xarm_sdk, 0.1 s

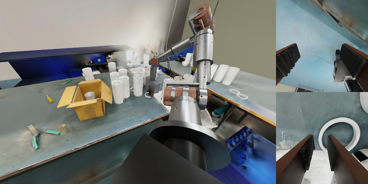R 402 -658 31, 0 0 -100, 86 -50 0, 22. L 579 454 -47, 2 1 -100, 0 -100 -1, 72. Base. Head -54 34. Camera 116 -59 514, 47 -67 -57, -82 -58 0
right.set_servo_cartesian([402.2, -658.3, 30.7, -180.0, 0.1, 59.8])
right.set_gripper_position(264)
left.set_servo_cartesian([579.1, 454.0, -47.4, -179.4, -1.0, -0.1])
left.set_gripper_position(849)
base.move(0.0, 0.0, 0.0)
head.move(-54.5, 34.4)

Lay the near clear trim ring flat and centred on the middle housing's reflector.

right.set_servo_cartesian([402.4, -658.4, 28.2, -180.0, 0.1, 59.9])
right.set_gripper_position(265)
left.set_servo_cartesian([579.3, 454.1, -47.2, -179.4, -1.1, -0.1])
head.move(-54.4, 34.4)
